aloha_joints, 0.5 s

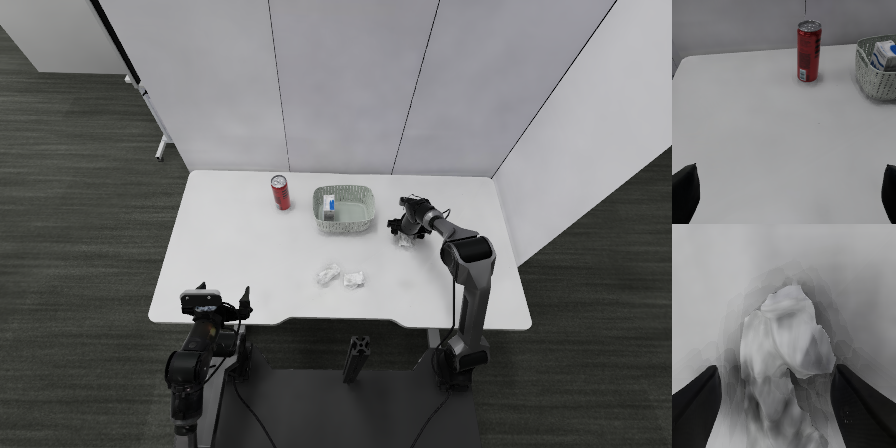R joints 16 121 -80 -8 43 30, 420 -205 27, 18 -3 -98, -16 -99 0, 60. L joints 3 -1 -30 -1 62 4, 109 301 261, 88 -2 -48, -4 -100 -4, 100. Camera -167 36 1069, 51 0 -86, 4 -100 2
[0.058, -0.014, -0.517, -0.010, 1.084, 0.061, 1.00, 0.286, 2.115, -1.391, -0.144, 0.750, 0.531, 0.60]

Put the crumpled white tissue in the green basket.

[0.058, -0.014, -0.517, -0.010, 1.084, 0.061, 1.00, 0.287, 2.127, -1.383, -0.158, 0.737, 0.537, 0.43]
